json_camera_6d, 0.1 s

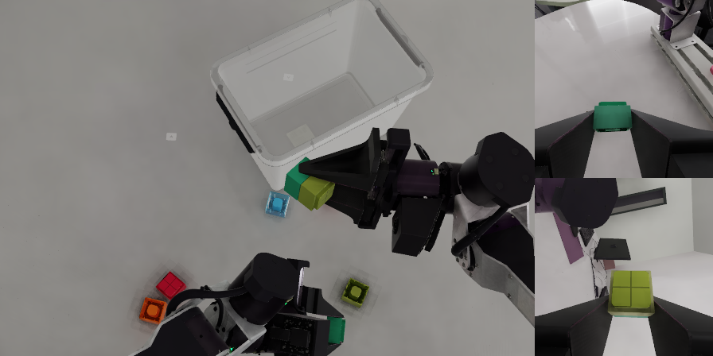R 43 0 671, -100 -7 -4, 7 -56 -83, 31. L 86 195 803, 73 18 66, -12 98 -13, 31. Camera 946, 0 -40 -92
{"right": {"position": [0.043, 0.000, 0.671], "rotation": [-0.036, 0.826, -0.563, 0.070, -0.560, -0.826], "gripper": 0.031}, "left": {"position": [0.086, 0.195, 0.803], "rotation": [0.667, -0.014, -0.745, -0.121, 0.984, -0.128], "gripper": 0.031}}

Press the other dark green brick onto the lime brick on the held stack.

{"right": {"position": [0.043, -0.001, 0.671], "rotation": [-0.036, 0.827, -0.562, 0.070, -0.558, -0.827], "gripper": 0.000}, "left": {"position": [0.072, 0.169, 0.763], "rotation": [0.591, 0.124, -0.797, -0.171, 0.985, 0.027], "gripper": 0.000}}
